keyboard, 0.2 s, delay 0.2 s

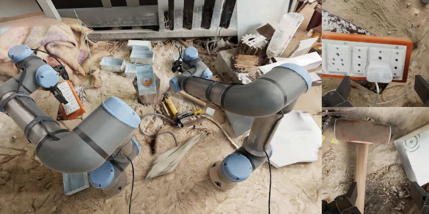R 145 895 737, 2 98 18, 45 -17 87, 76. L -541 722 504, -1 100 3, 64 2 -77, 88. Camera 1004, -2 85 52, 100 3 0

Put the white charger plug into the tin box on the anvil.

R> x1
